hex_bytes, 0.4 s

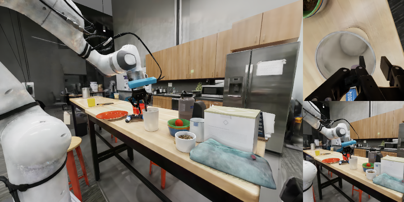R -54 149 634, 16 99 5, -93 16 -32, 32. Camera 269, -1 15 99, 100 4 0

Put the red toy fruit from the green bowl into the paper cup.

A144EF6BC8AD64FBA4623
